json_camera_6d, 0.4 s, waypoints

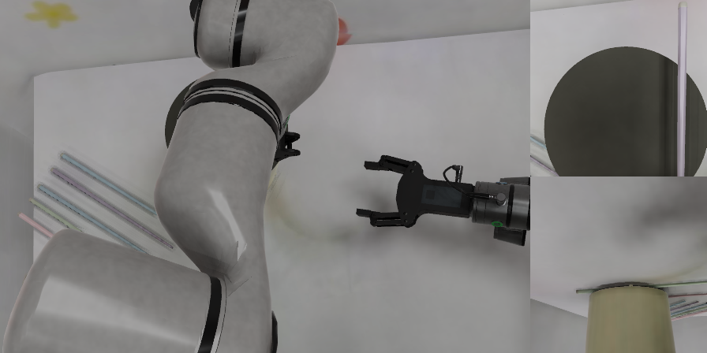R 150 19 795, -91 -11 40, -20 96 -19, 62. L -6 -24 685, 1 22 98, 100 0 -1, 4. Camera 902, 0 -23 -97
{"right": {"position": [0.150, 0.019, 0.795], "rotation": [0.362, 0.254, 0.897, -0.196, 0.962, -0.193], "gripper": 0.062}, "left": {"position": [-0.006, -0.024, 0.685], "rotation": [-0.001, -0.976, 0.217, 1.000, -0.002, -0.005], "gripper": 0.004}}

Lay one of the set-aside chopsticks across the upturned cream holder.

{"right": {"position": [0.150, 0.019, 0.795], "rotation": [0.362, 0.252, 0.897, -0.194, 0.962, -0.192], "gripper": 0.062}, "left": {"position": [0.003, -0.015, 0.710], "rotation": [0.042, -0.973, 0.228, 0.999, 0.042, -0.007], "gripper": 0.017}}
